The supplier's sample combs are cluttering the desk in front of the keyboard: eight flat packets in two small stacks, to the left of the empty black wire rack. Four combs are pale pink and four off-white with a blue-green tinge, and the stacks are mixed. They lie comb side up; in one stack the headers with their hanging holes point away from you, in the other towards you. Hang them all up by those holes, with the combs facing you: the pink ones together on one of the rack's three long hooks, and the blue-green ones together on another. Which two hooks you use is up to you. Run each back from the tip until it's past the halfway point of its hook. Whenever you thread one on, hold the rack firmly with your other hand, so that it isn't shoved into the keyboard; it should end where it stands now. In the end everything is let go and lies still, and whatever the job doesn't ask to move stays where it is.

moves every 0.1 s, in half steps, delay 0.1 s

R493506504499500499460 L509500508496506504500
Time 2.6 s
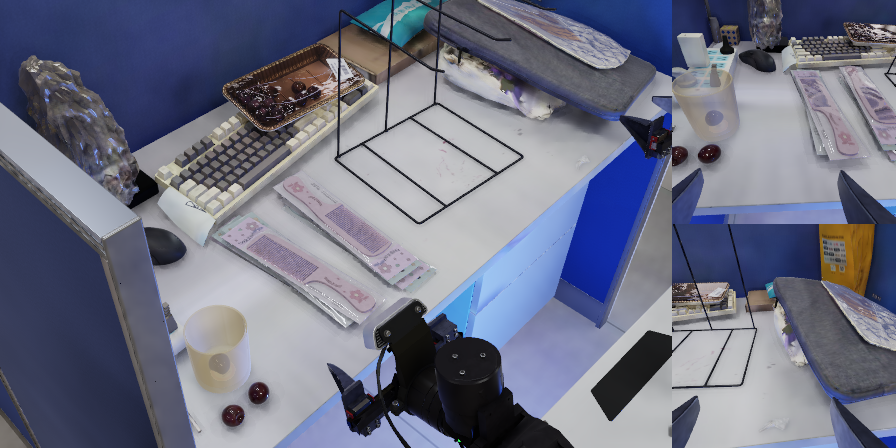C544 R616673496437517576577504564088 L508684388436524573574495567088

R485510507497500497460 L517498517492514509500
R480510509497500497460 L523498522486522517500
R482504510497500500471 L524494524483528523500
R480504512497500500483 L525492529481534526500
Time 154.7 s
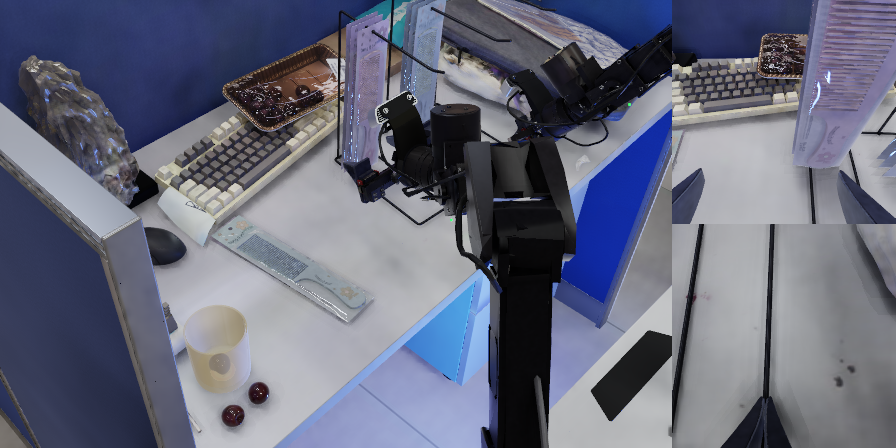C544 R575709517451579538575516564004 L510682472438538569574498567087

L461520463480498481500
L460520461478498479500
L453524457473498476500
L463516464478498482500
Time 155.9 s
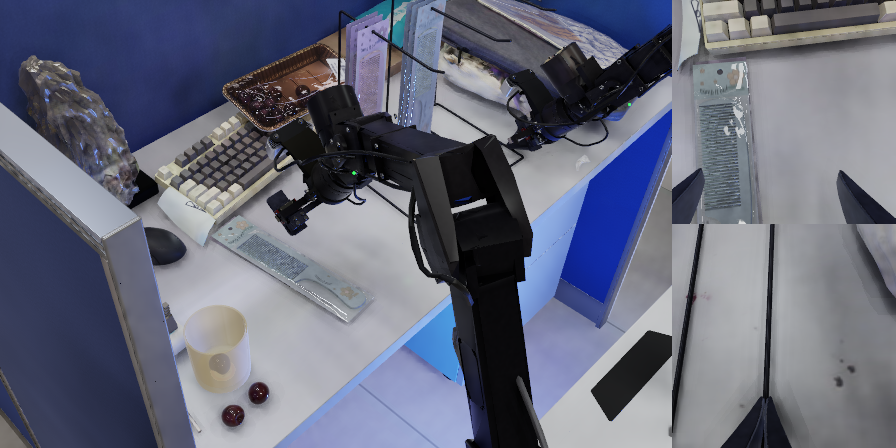C544 R575709517451579538575516564004 L488691456464584540571496571087

L478520468474500484500
L481516473476500482500
L488516478477500483500
L492514476481500488500
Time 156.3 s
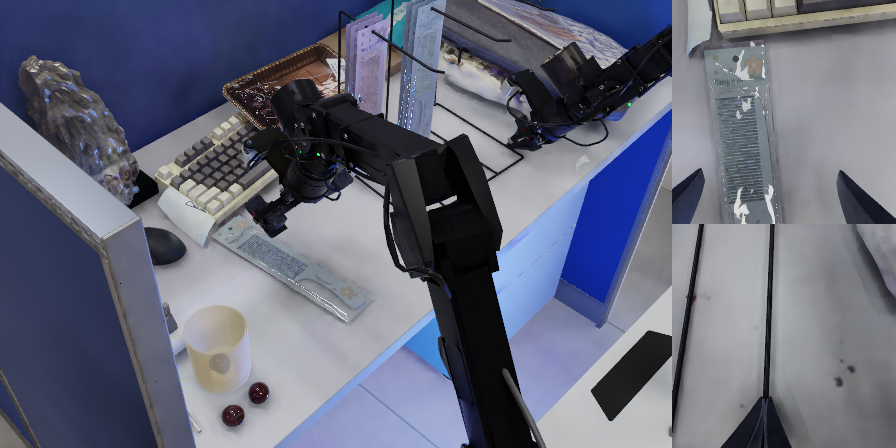C544 R575709517451579538575516564004 L483693452473592529569497572087

L493512479484500490500
L491510483486502492500
L488510480487502493500
L490512479487502493500
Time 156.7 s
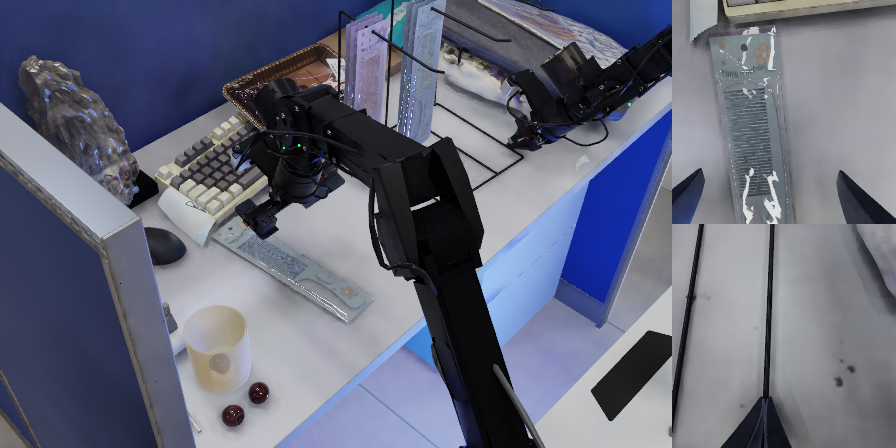C544 R575709517451579538575516564004 L481694450479595523569498572087

L493510485489500495500
L497508489491500497500
L501506490494502500500
L500502492
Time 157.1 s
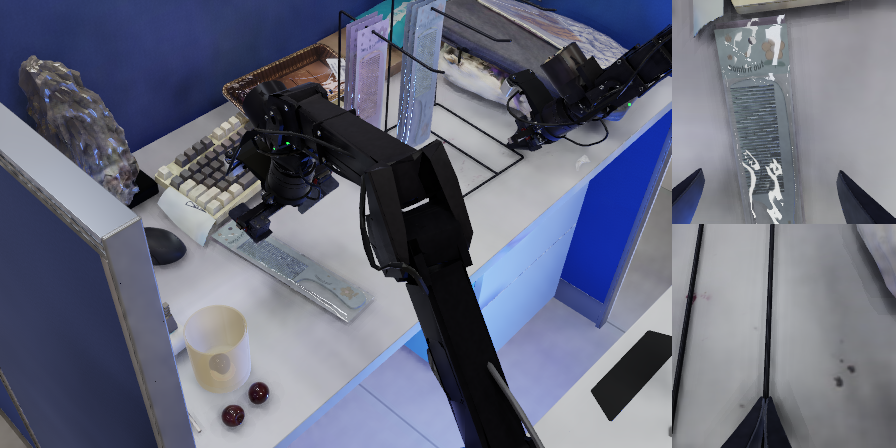C544 R575709517451579538575516564004 L480695449481596520569498573087

L498502493
L498502493
L498500493
L497500494
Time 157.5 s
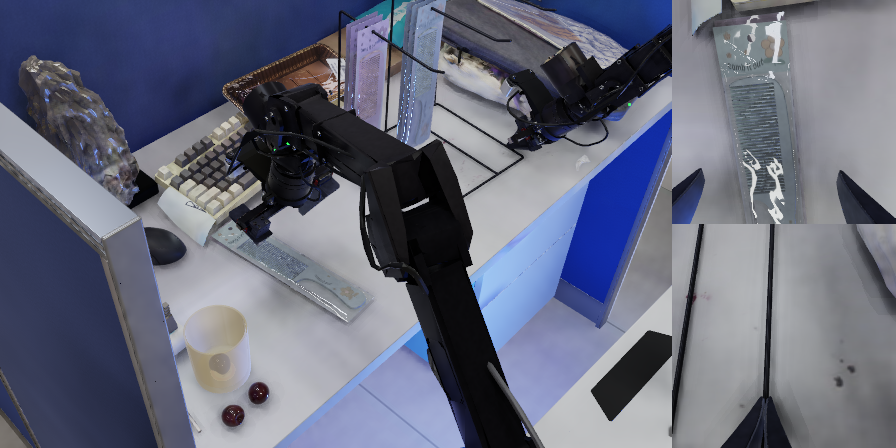C544 R575709517451579538575516564004 L481695449481596519569499572087

L497498497
hold
hold
hold
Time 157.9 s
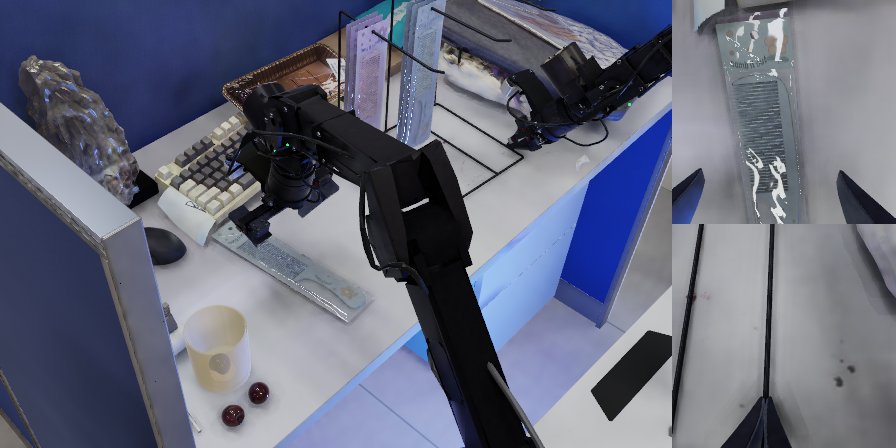C544 R575709517451579538575516564004 L480695448481596519569500572087

L497518497501490501489
L496534496504484501489
L494540497506482503493
L494530503506484503500
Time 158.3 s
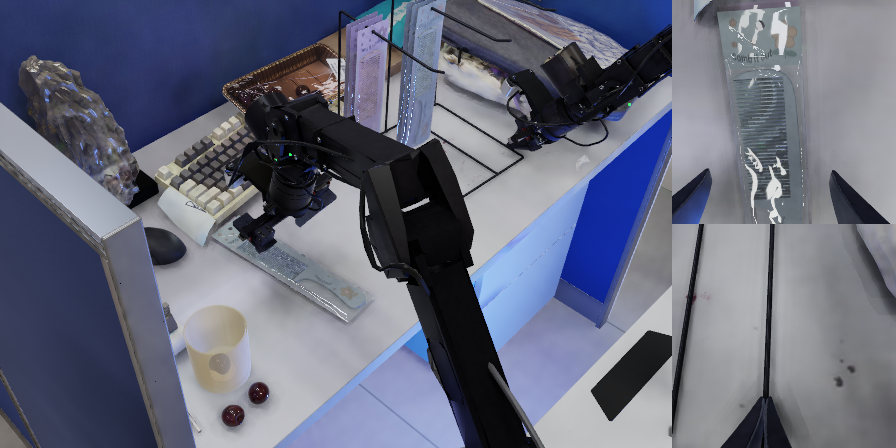C544 R575709517451579538575516564004 L480701447480596517565500576077

L494520506506490503500
L497516506504494501500
L499518504
L499518504
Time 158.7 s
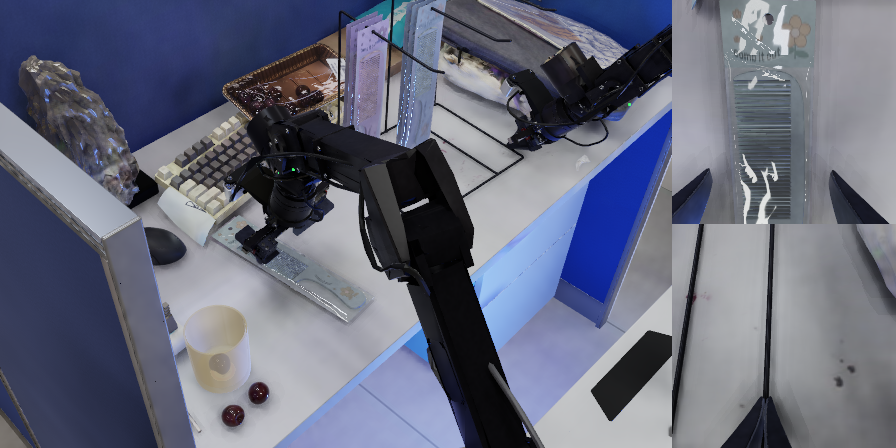C544 R575709517451579538575516564004 L480704447478596519562499578077

L499514501
L499518501
L499522501
L500520500
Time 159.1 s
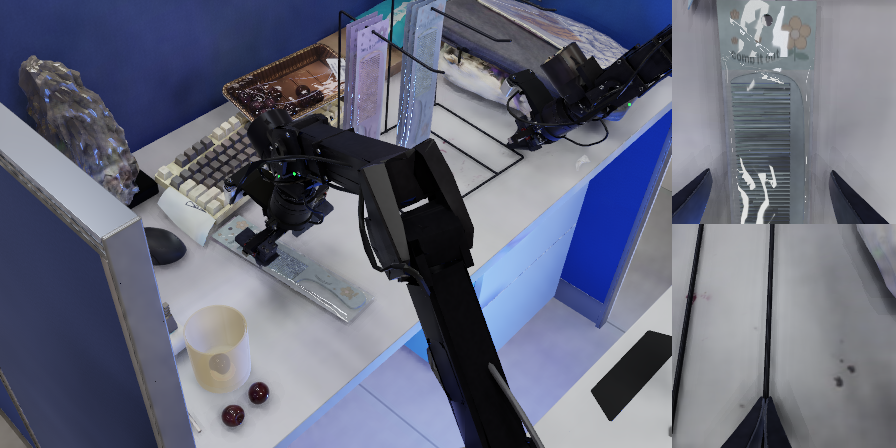C544 R575709517451579538575516564004 L479705447477595520562499579077

L500516500
L501512501
L501510501
L500510500
L500510500
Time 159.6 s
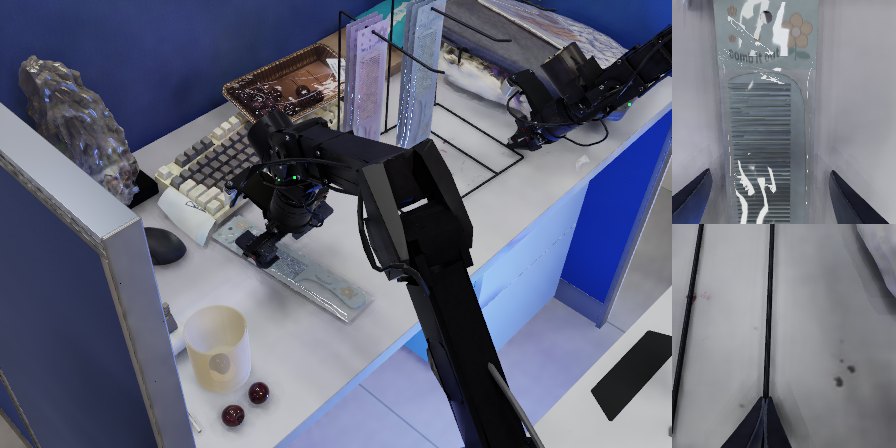C544 R575709517451579538575516564004 L479706447477595519562499579077

L500508500
L500504500
hold
hold
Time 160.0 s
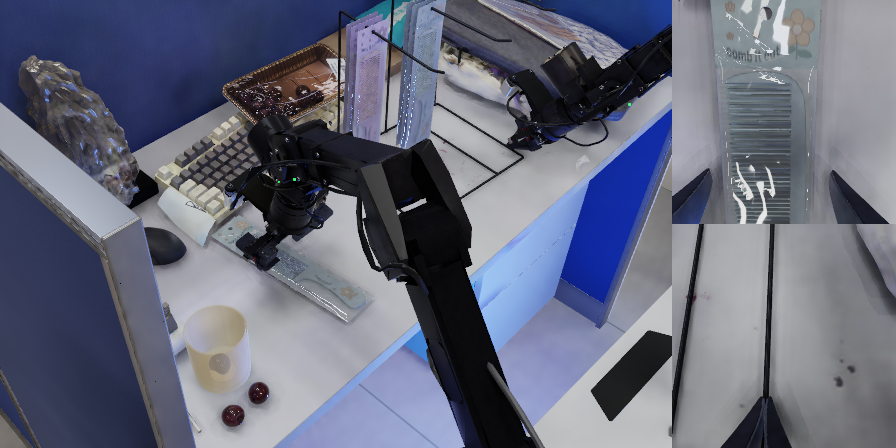C544 R575709517451579538575516564004 L479707447477595519561499579077

hold
L500504500
L500504500
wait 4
L500500500500500500470
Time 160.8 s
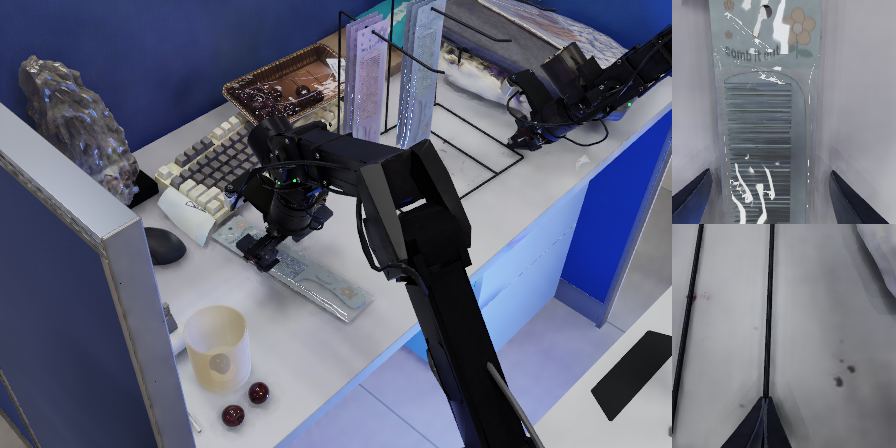C544 R575709517451579538575516564004 L480708447477596519561499579077

L500500500500500500470
L500500500500500500481
L500500500500500500487
L500500500500500500487
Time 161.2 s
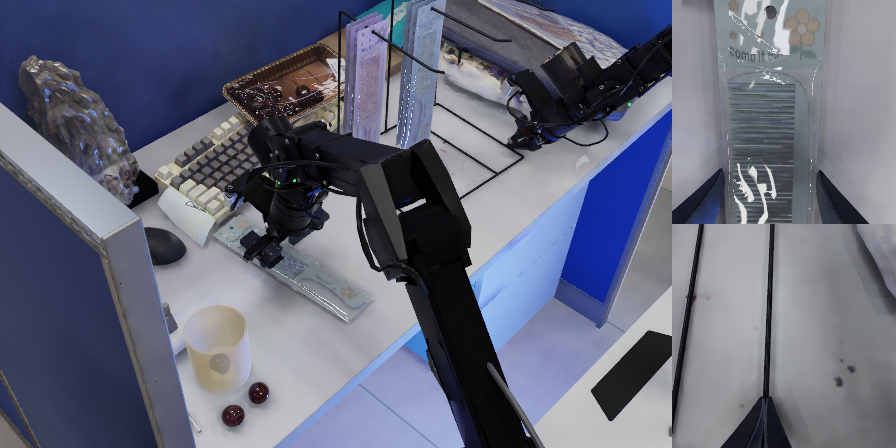C544 R575709517451579538575516564004 L479708447477596519561499579060

L500500500500500500487
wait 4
L501484499
L504468496
L518456495
L531444499
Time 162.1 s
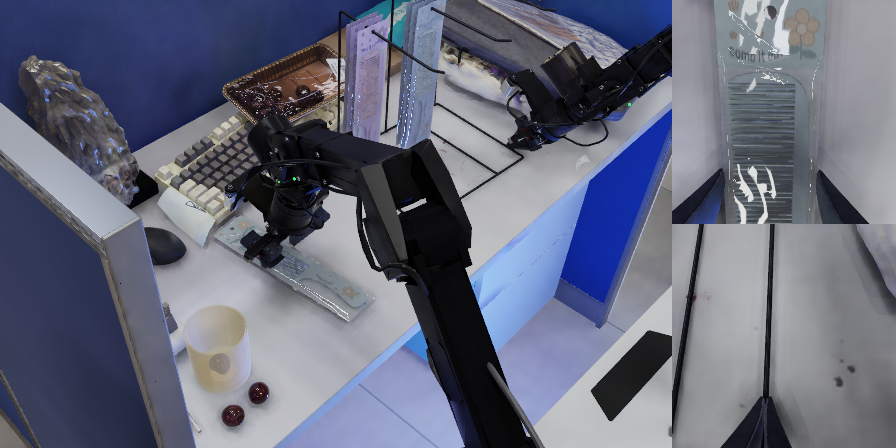C544 R575709517451579538575516564004 L480705446478596518561499579060

L550442503507502507490
L562446502512504514490
L565450504520506522490
L564452509526506528490
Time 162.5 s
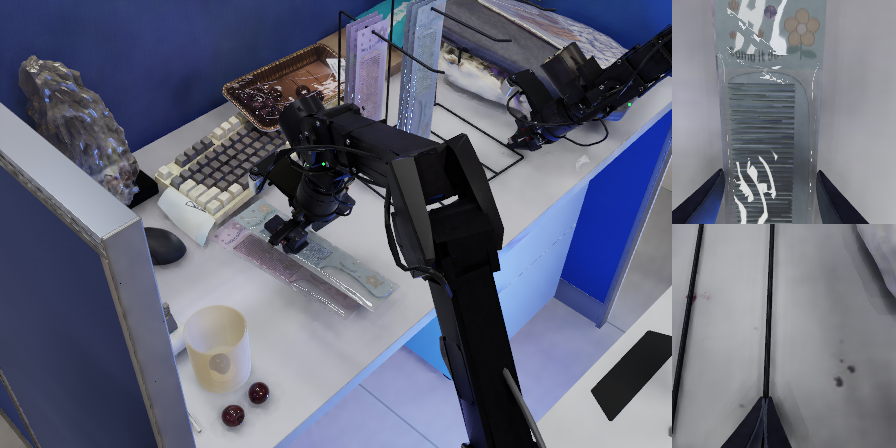C544 R575709517451579538575516564004 L492697446472593524564499577060

L544460512522504524490
L546460513522502524490
L554462510523502525490
L555462509522504524490
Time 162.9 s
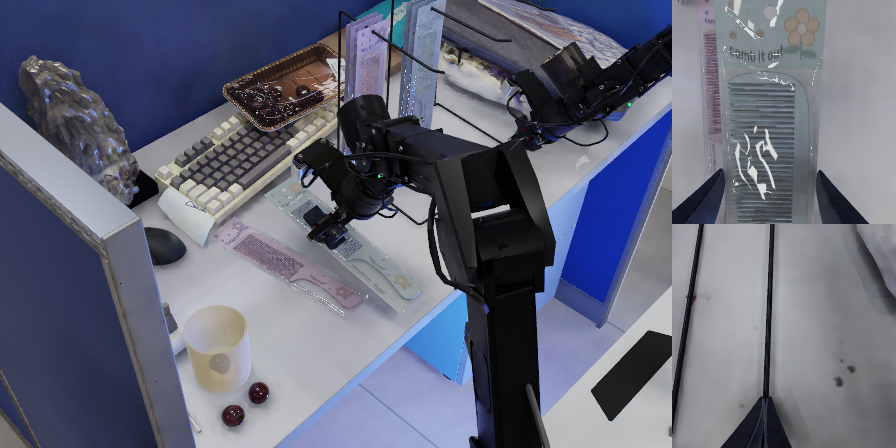C544 R575709517451579538575516564004 L503692446460585535566500575060

L557458516524504524490
L557458510524502524490
L560460510523502522490
L561460512524504524490
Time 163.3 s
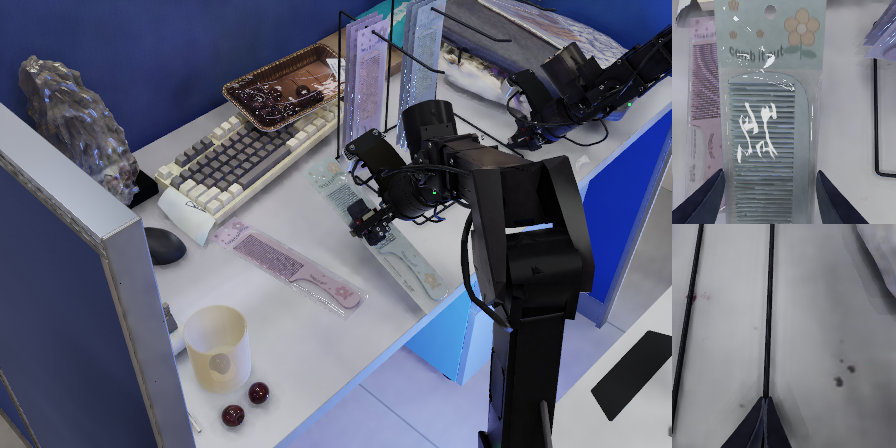C544 R575709517451579538575516564004 L515686447452574547570500572060

L561460512524504524490
L560460510524502524490
L560456513524502524490
L561456512526502525490
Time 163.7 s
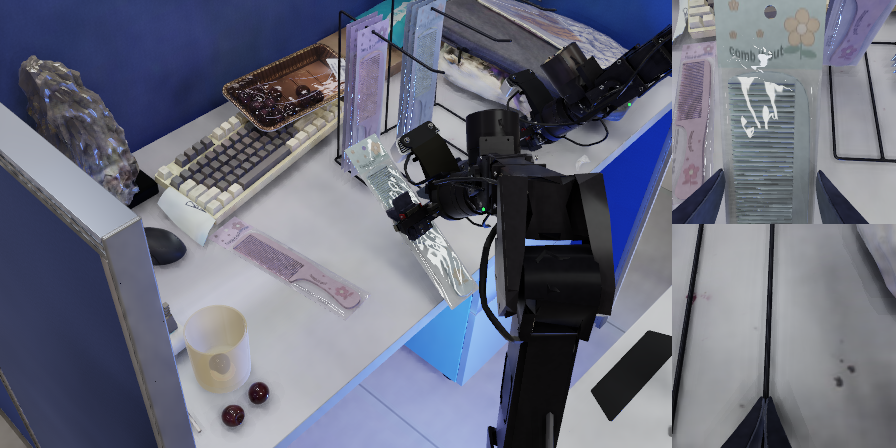C544 R575709517451579538575516564004 L528682449444560558573501569060

L555460512523502522490
L555458512524502524490
L558456512526502528490
L548466510522502524490
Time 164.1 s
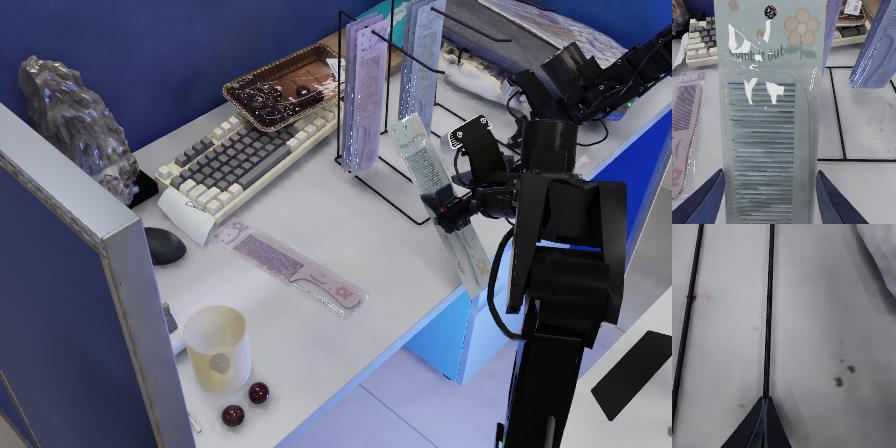C544 R575709517451579538575516564004 L540676451439542567575502566060

L546464513523504525490
L551458516527504529490
L554452519532506533490
L549448522532506533490
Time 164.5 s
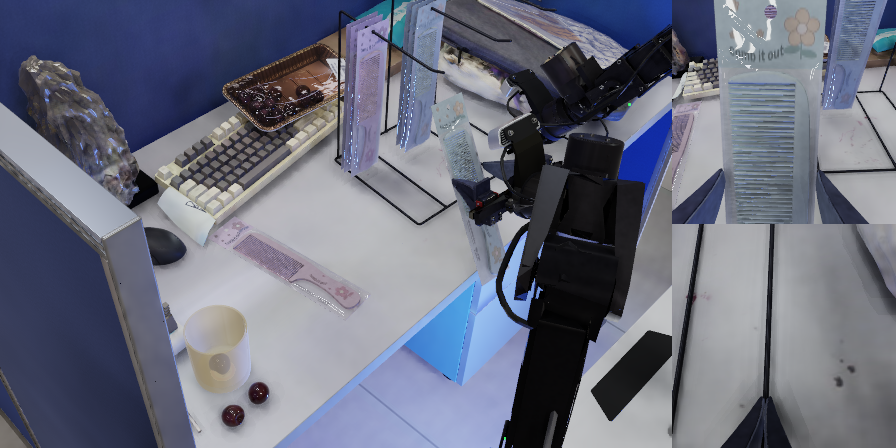C544 R575709517451579538575516564004 L550671453437521575577505563060

L536446523532506533490
L533444523532506533490
L526448522527506529490
L524446521524506524490
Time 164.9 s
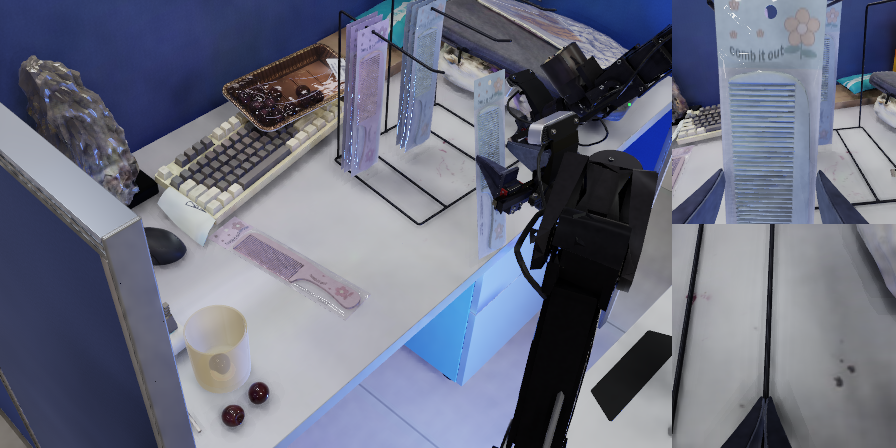C544 R575709517451579538575516564004 L556665458438496578578510562060

L513460521514504514490
L505476515509502505490
L497490514
L499492513504500501490
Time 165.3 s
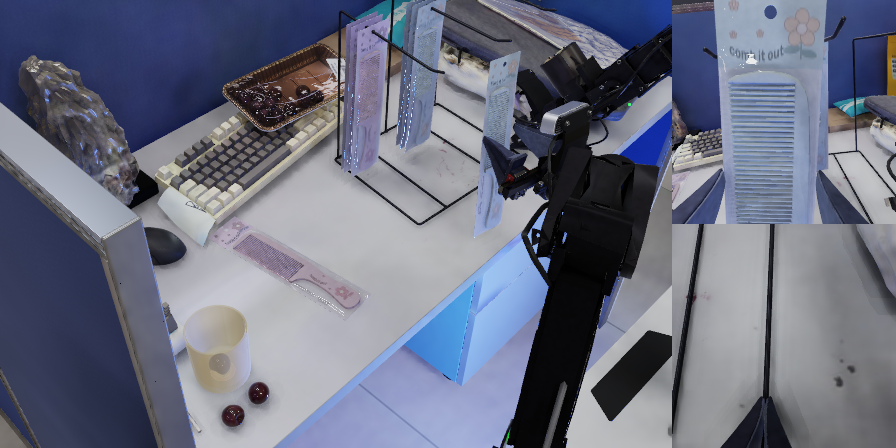C544 R575709517451579538575516564004 L556661460439489578577510562060

L503492508
L504492504
L504492501
L504492501
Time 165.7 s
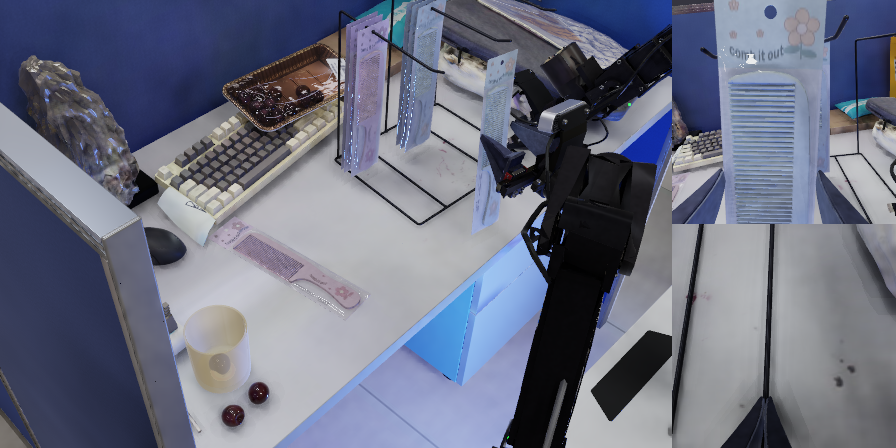C544 R575709517451579538575516564004 L556661461438488578577510563060

L504494501
L503494503
L503496503
hold
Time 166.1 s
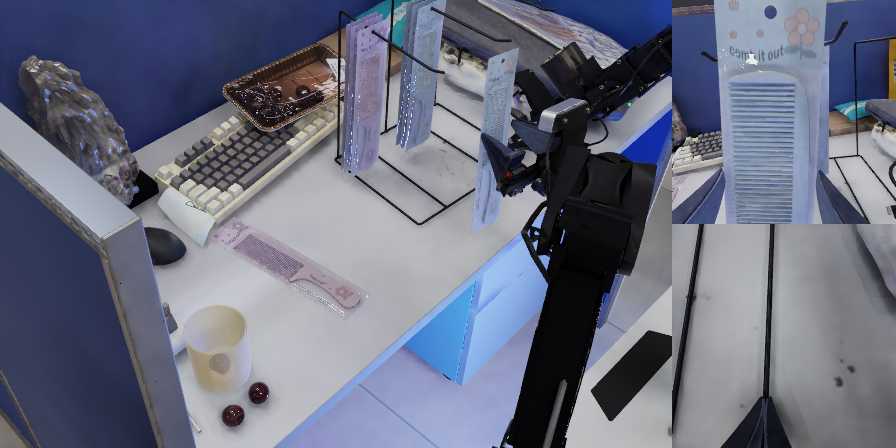C544 R575709517451579538575516564004 L556660461439487578577510563060

hold
hold
L519500518501502499490
L537498533506504497490
L543502542506506497490
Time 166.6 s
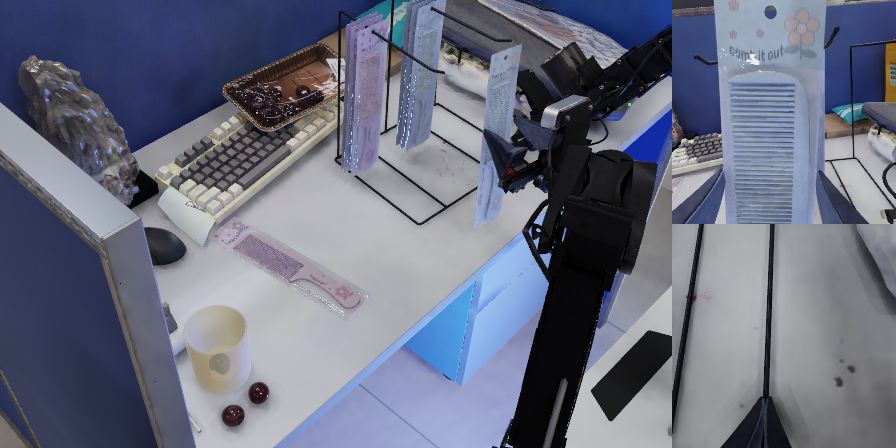C544 R575709517451579538575516564004 L560660465440486579578508561060

L538504542506504497490
L519504527
L509506522501500499490
L503506525503498497490
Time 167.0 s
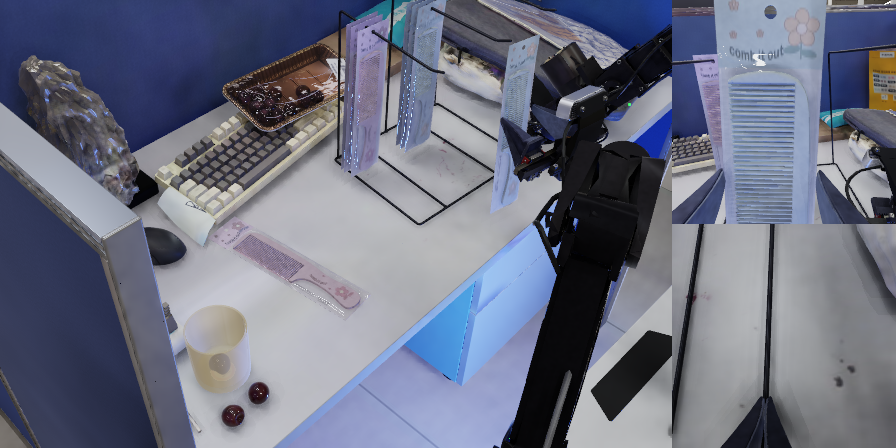C544 R575709517451579538575516564004 L565660471441484579580505560060

L498508528503496497490
L491510524501494499490
L489508514
L487508510
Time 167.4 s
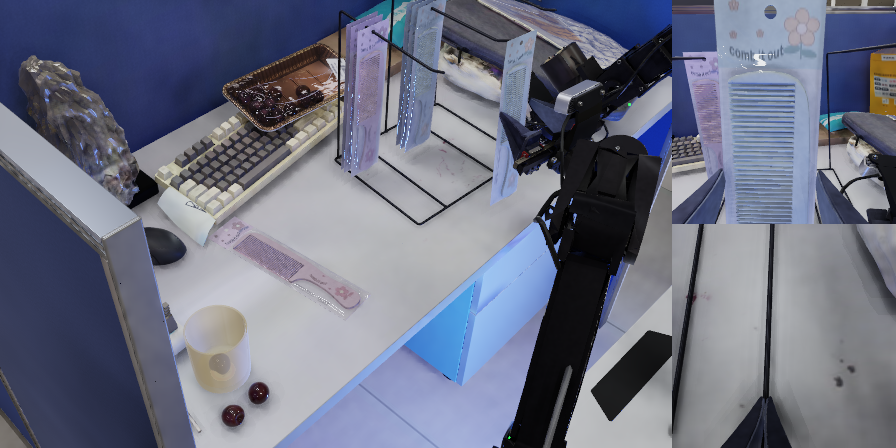C544 R575709517451579538575516564004 L564662475439483578578503562060

L487506510501496499490
L490504510
L492504509
L492502509501496499490
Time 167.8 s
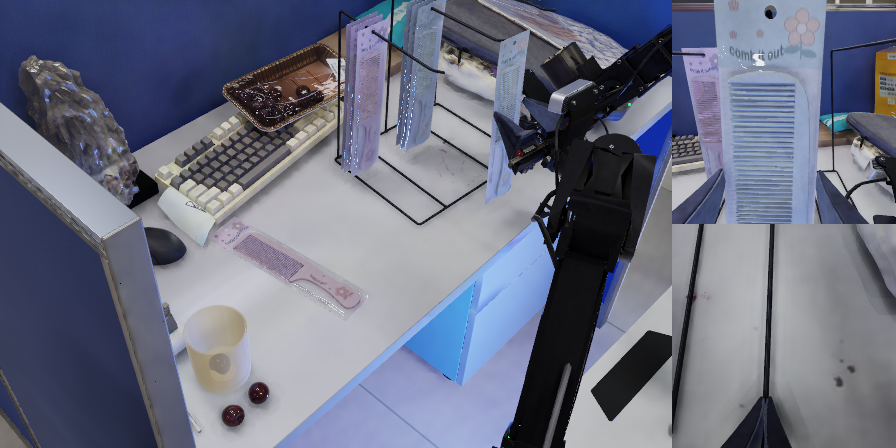C544 R575709517451579538575516564004 L563662477438483577578502563060

L490504510
L490504510501496499490
L492502506
L494502503
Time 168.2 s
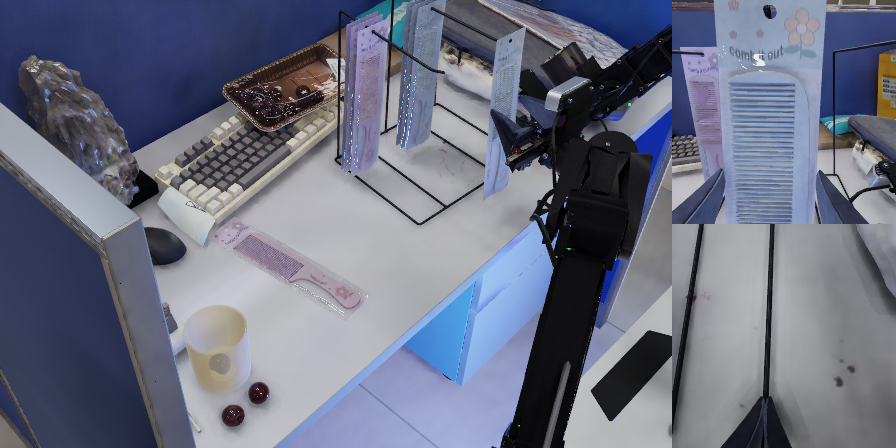C544 R575709517451579538575516564004 L562663479437482576577501564060

L496500501
hold
L496502499
L496504499
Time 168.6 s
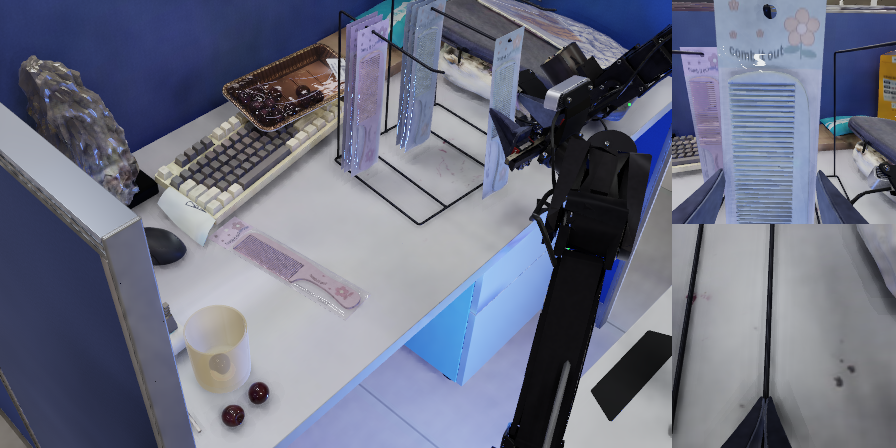C544 R575709517451579538575516564004 L561663479436482575576501565060

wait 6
L485510522506500503490
L470520543510500507490
L464514552511502508490
L464504549510502510490
